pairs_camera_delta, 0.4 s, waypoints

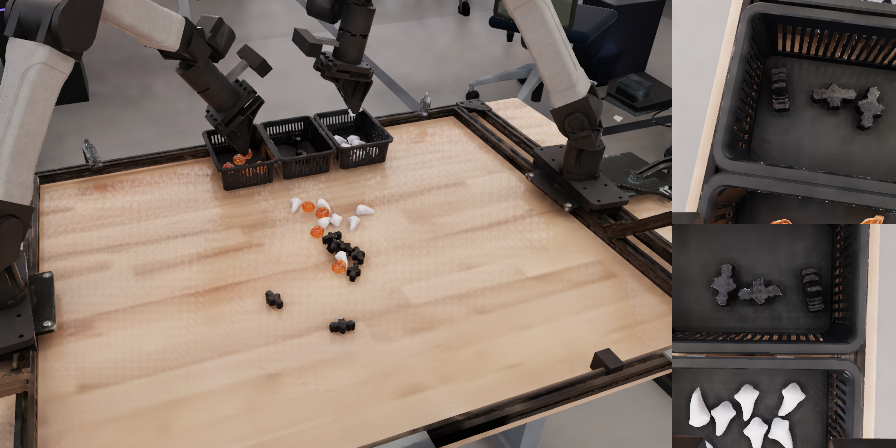R 37 -231 1221, -25 84 48, -35 -53 77, 14. L -185 -147 1185, 51 52 69, 47 50 -73, 31. Camera 595, 0 -82 -57

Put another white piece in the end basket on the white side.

R: position x=-8 y=+37 z=+30 rotation rx=+0.2 ry=-2.1 rz=-0.8 grip=+12 | L: position x=+3 y=-40 z=-33 rotation rx=+0.6 ry=+1.5 rz=+0.1 grip=-1
